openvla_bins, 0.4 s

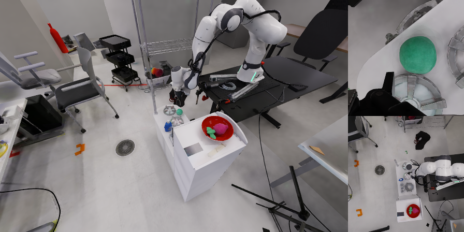R 59 -121 1176, 13 63 77, -21 77 -60, 83. Camera 951, 0 -68 -73

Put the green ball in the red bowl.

126 131 143 128 130 129 243
